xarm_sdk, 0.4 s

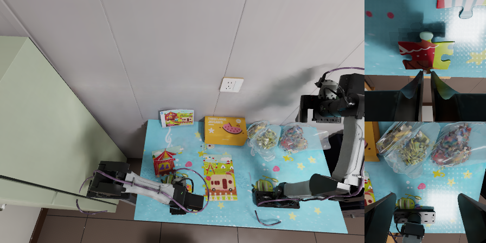R 273 -443 324, 49 0 -87, 2 -100 1, 87. L -79 58 28, -1 -3 -100, 8 -100 2, 10. Camera -126 46 1001, 47 2 -88, 6 -100 1
right.set_servo_cartesian([273.4, -442.8, 323.6, 179.2, -29.1, 1.6])
right.set_gripper_position(850)
left.set_servo_cartesian([-79.0, 57.5, 27.8, 178.6, 0.9, 4.6])
left.set_gripper_position(99)

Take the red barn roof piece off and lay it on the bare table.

right.set_servo_cartesian([273.3, -442.7, 323.6, 179.2, -29.1, 1.5])
left.set_servo_cartesian([-82.3, 61.3, 13.2, 180.1, 0.0, 5.2])
left.set_gripper_position(0)
